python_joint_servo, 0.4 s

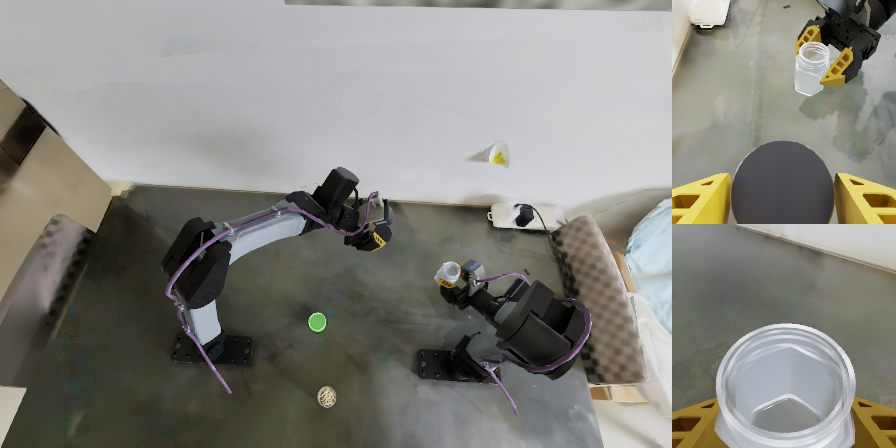R joints -39 85 8 15 -67 -60, 231 -302 42, 72 60 -34, 64 -77 0, 50. L joints -44 106 79 -18 37 30, 280 -97 176, -1 -83 -56, -100 0 2, 48. Camera -112 -8 930, 48 3 -88, 7 -100 0
right.servo_j([-0.687, 1.488, 0.136, 0.267, -1.172, -1.045])
right.gripper.move(0.050)
left.servo_j([-0.766, 1.850, 1.374, -0.307, 0.651, 0.524])
left.gripper.move(0.048)

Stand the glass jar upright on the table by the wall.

right.servo_j([-0.633, 1.198, 0.253, -0.143, -1.173, -1.051])
right.gripper.move(0.040)
left.gripper.move(0.037)
